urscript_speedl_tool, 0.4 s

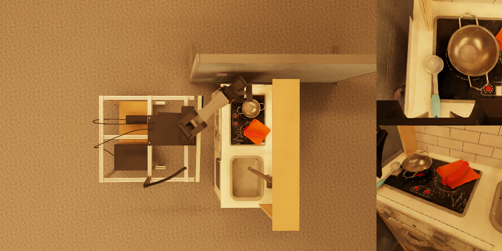R 272 1954 134, 41 91 -1, 4 -2 -100, 35. Camera 2009, 3 100 -1, 100 -3 0

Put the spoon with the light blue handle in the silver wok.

speedl(in_tool([-0.007, -0.010, 0.043, -0.01, 0.00, -0.02]), a=5)
rq_move(132)
